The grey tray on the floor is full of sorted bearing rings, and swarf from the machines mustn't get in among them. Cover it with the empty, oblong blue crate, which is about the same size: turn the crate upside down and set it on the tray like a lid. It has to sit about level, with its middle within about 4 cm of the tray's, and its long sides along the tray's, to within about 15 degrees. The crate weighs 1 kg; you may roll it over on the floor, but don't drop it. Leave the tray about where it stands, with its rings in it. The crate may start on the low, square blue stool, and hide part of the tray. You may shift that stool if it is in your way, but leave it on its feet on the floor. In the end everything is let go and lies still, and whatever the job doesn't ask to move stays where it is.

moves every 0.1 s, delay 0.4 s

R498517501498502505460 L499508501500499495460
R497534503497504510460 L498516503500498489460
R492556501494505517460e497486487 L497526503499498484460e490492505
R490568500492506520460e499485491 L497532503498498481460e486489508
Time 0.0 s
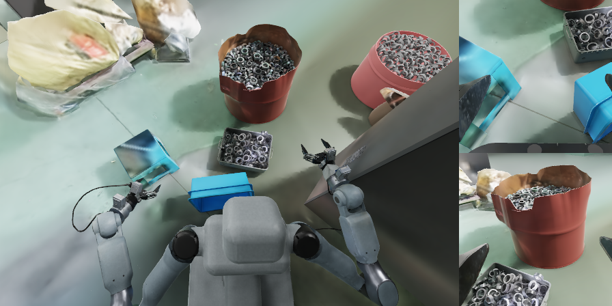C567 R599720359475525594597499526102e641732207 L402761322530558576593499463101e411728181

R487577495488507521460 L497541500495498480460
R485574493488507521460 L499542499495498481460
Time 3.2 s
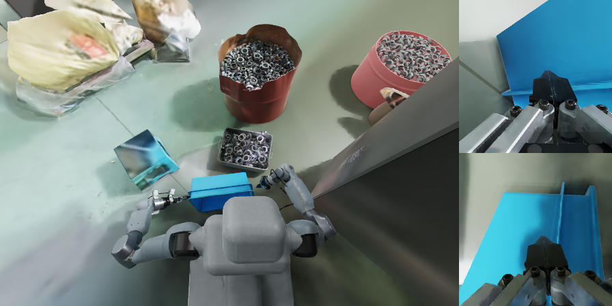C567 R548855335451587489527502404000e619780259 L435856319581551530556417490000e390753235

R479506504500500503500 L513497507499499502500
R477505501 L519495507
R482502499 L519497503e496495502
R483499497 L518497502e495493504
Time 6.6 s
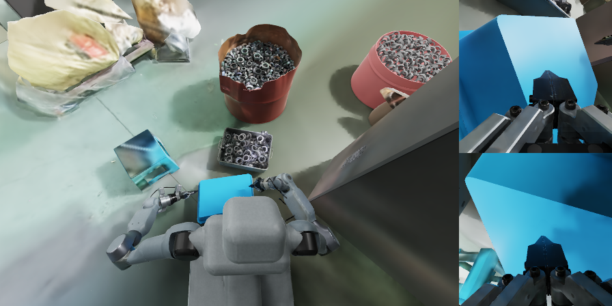C567 R535843335442581511523529407000e619779245 L450842326584539537551420467000e387748235

R510481508509500500500 L486483512496494501500
R520472512516499500500 L476475518493489502500
R526468513521499500500e514483464 L472473519490485501500
R531479509522500499500e511482456 L475484511487483499500
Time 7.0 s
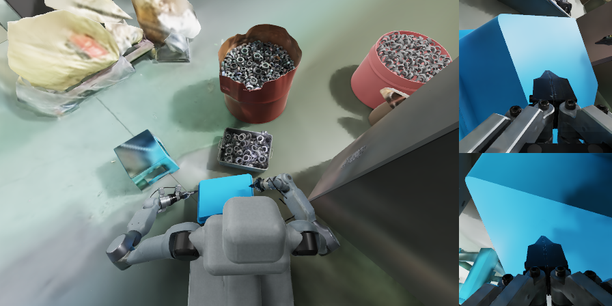C567 R535842335442580512523530407000e620779244 L449841327584539538551420469000e387747234

R529490505521500500500 L480496505485482498500
R527506499518500499500 L487510495483482496500
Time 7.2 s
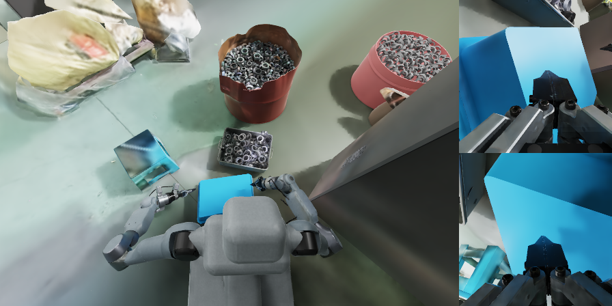C567 R538837337442579518523538410000e622777241 L445837330581542542554420476000e385742234

R524515496516501499500 L491516492483482495500
R518526491513501499500 L497525487483482495500
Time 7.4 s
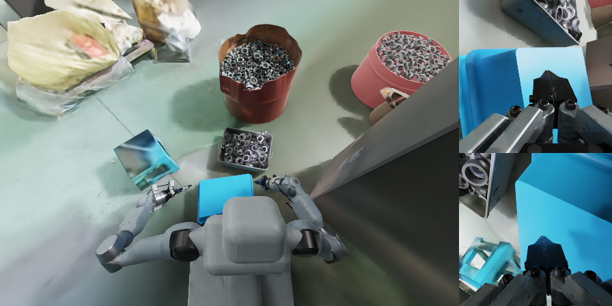C567 R543831341442575531524552418000e625773235 L438832335575545548557418489000e382735233

R515531490512502500500 L501528485483483494500
R509535488510502500500 L506530483483483493500
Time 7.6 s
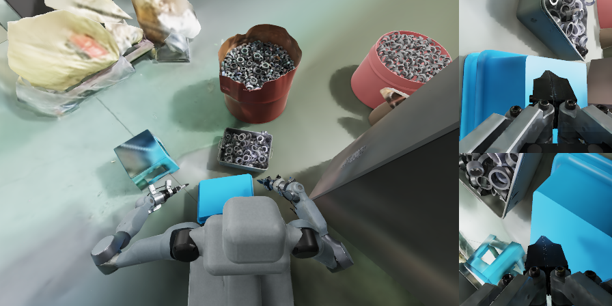C567 R549830342442570542524564427000e626769226 L434833336569550553555417506000e381730232

R506539485509502500500 L507532482483483494500
R499540484508502500500 L512532480483483493500
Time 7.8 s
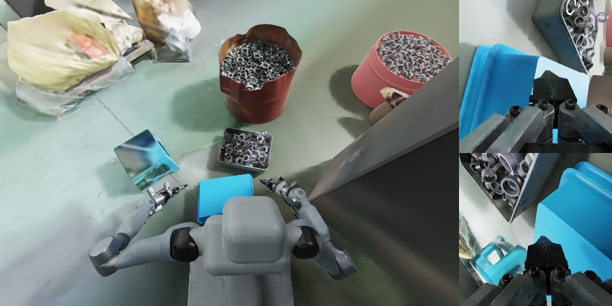C567 R553832342443564551525573436000e626767219 L432837334563555555551417524000e381729231

R496543482506502500500 L514532479483483493500
R491541481506502501500 L516531480482484493500e509516491
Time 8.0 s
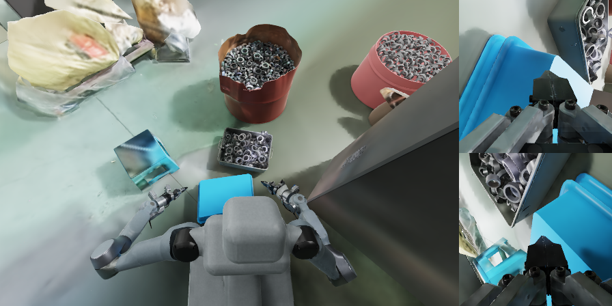C567 R555837341444559557525579443000e624766215 L431843331558559556543419541000e382731228

R489541481506502500500 L517528482482484493500
R488536483504502500500 L516521486486486495500
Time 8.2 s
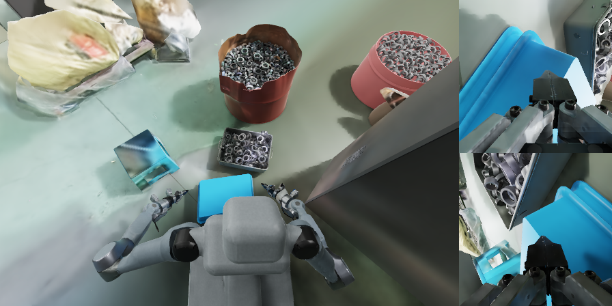C567 R556844338444555563525583450000e621767211 L432849328553564556533424556000e383734226

R488529486502502500500 L515516488489489496500
R493516493 L510508494494495497500
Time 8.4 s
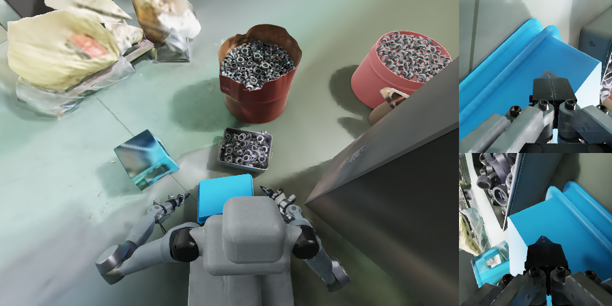C567 R555851335445551566524585454000e617769210 L435856323549569553522431569000e385737223

R497506497 L505502500e506508494
L501499502e505506494
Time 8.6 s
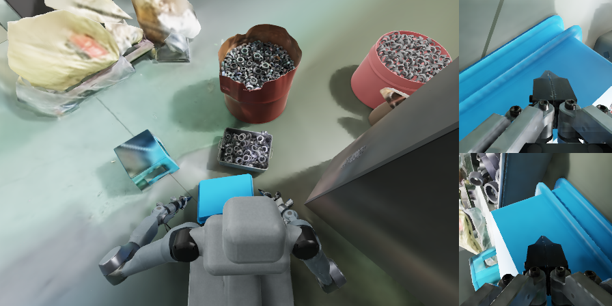C567 R553857333446549569524587457000e615770209 L436861320547573550513438577000e386740222

hold
hold
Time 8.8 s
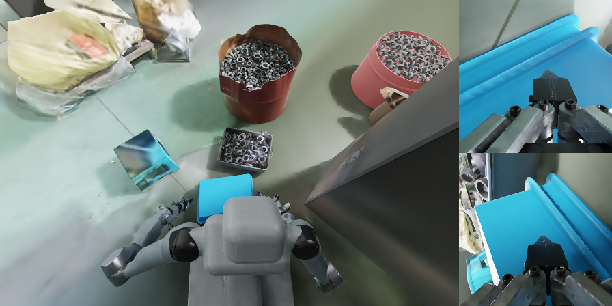C567 R550863329447547570523588459000e611772208 L440865317545576548504445584000e388742221

hold
hold
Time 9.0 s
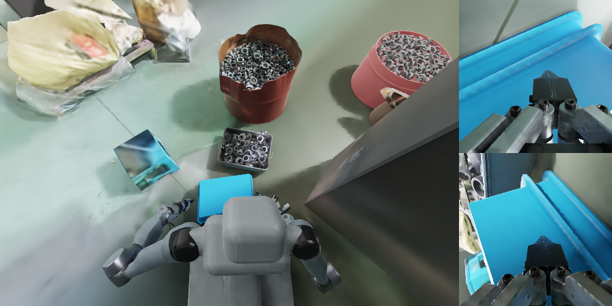C567 R550864329447547570523588458000e611772208 L440865317545576547504446584000e389744220

hold
hold
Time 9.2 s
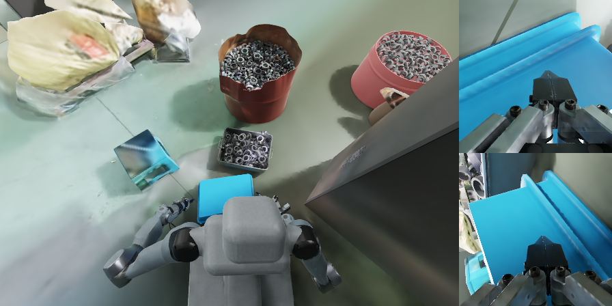C567 R550864329447547570523588458000e611772208 L440865317545576547504446584000e389744219

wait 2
R494500499502499501500 L506501499499501497500
R488500498503499501500 L513501498498502494500
R484503496 L515501500499501496500
R482502496 L515500502e512515491
R480500495 L519498502e514515487
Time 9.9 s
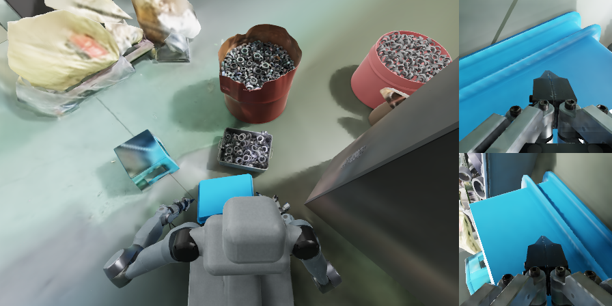C567 R550864329447547571523588459000e611773208 L441865317546575547503446584000e390745219

R479498493 L520494503
R481497493 L516493502
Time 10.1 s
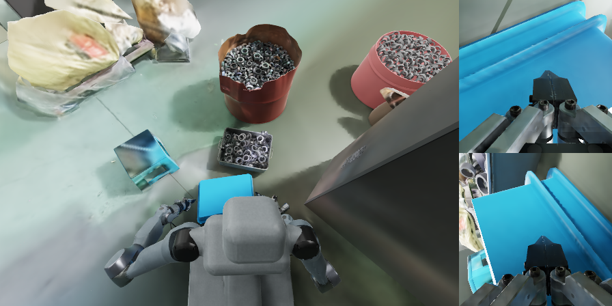C567 R547864329446545571523589461000e610773209 L443865317549574545502447585000e390746219

R478496490 L520492501
R474495489500498502500 L524490501e510508491
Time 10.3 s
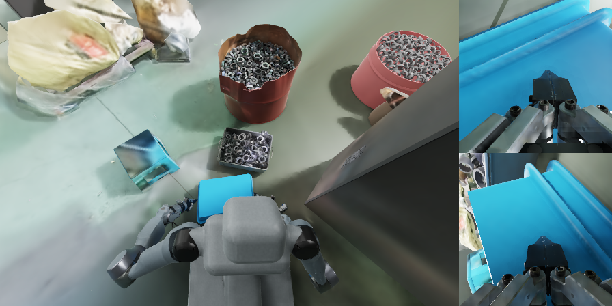C567 R545864329446545571523589461000e608774208 L446866316549575545503447585000e392748218

R471493489500497503500 L527488502501501497500e511510490
R473486488499498504500 L530482507501503496500
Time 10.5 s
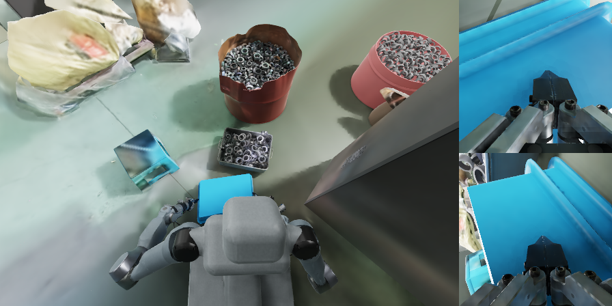C567 R543864329448545572524589461000e607774208 L448866317548575545503447585000e394750216

R474480488499499505500 L533477512501506496500
R478473487500501506500 L535469518502508495500
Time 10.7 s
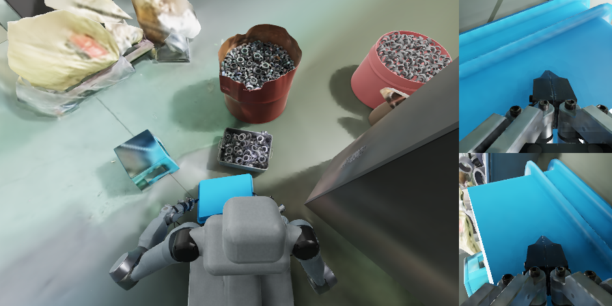C567 R543864329450546573525589461000e606774207 L448866317546576545503448585000e394750216

R483469489500502506500e492489479 L539463522504509494500e501508508
R480475490500500506500 L537470514504508494500e504508503
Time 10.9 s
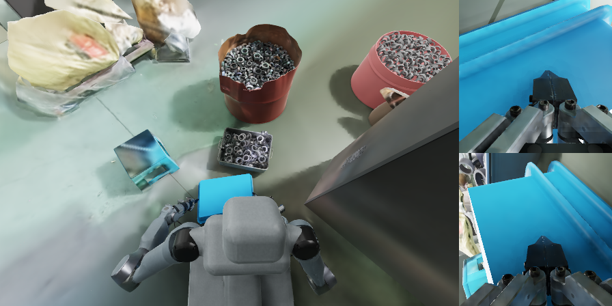C567 R543864328451547574525588461000e606774206 L448866317544578545504449586000e396751214

R476483493501497505500 L534478508504505493500
R474488494501496505500 L532484502502504493500
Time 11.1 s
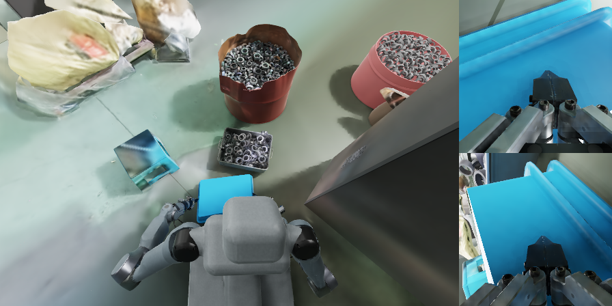C567 R543862327453547575524588459000e606772204 L448864318544580542507450587000e395752216

R474488494501496505500 L532485501502503493500
R474488494501496505500 L532484501502503493500
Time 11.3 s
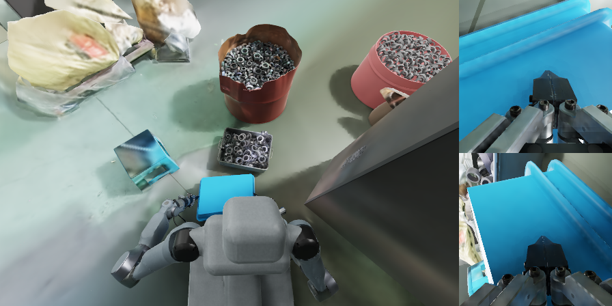C567 R545860326455548576523588458000e605771201 L449861321544580541510450586000e395752217

R474488495501496505500 L532485500502503493500
R473488495501496505500 L532485500502503493500
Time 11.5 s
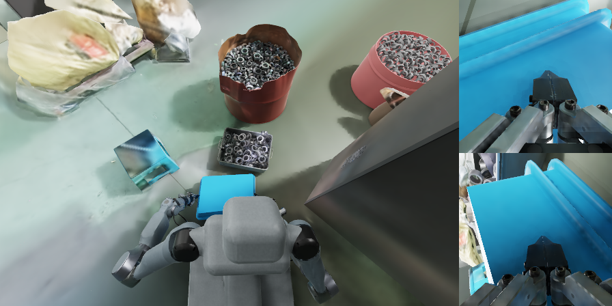C567 R545858326456547576522588458000e604770199 L449860323545579541511449586000e395753217

R473488495501496505500 L532485500503503493500
R477480494501498505500 L536477507503506494500
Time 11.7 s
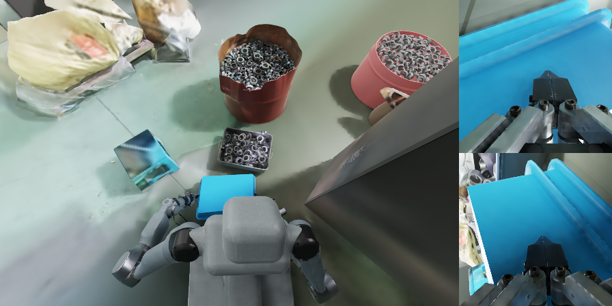C567 R545858326456547576522588458000e604770199 L450860323545580541511450586000e395753218

R481471492501500506500 L540469513502508494500
R486461492501503506500 L544458523503511494500
R489456492501504505500 L547453526503512495500e502513518
R492448495501505505500 L551447530503513495500e505519523
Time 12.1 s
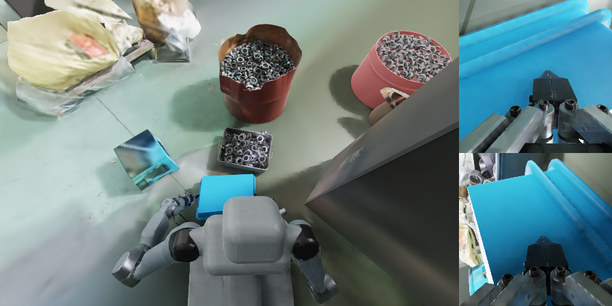C567 R545858326457548577522588458000e604769199 L450860323545580541512450586000e395753218

R495444498501506505500 L555441535504513495500
R496442505502506504500 L557440539505513495500
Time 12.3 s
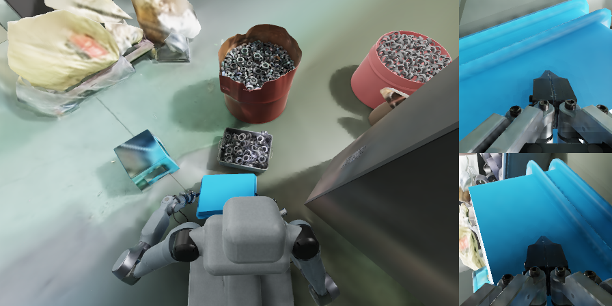C567 R547854325459547578520588457000e604767196 L451856326545580538516450585000e395754220

R497444510502505503500 L557444536504513495500
R497448518503504503500 L557451538502513495500e522534548
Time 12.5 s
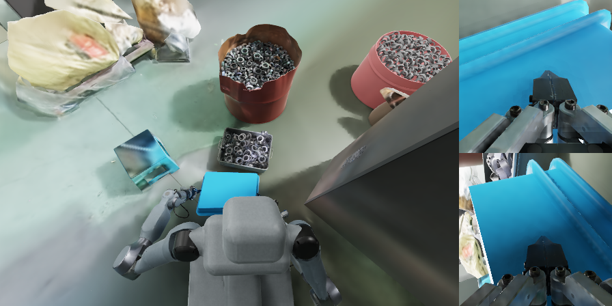C567 R549850324463548580518588456000e604764193 L453852330546581536520451585000e394755224

R497451525503504503500 L557454541502512494500e530537555
R496458536503502503500 L556463547502511494500
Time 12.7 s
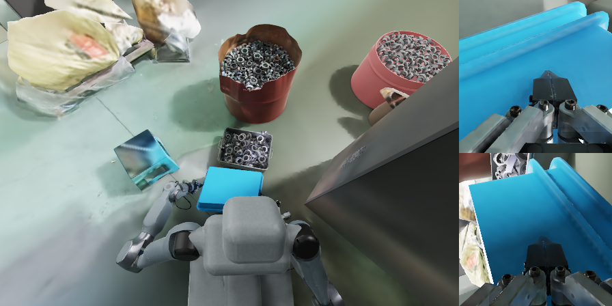C567 R553840324470549582514587454000e603759188 L459841339547582533528451582000e395759231

R494460545504501504500 L553471549501511495500
R494467555505500504500 L551479551500511494500
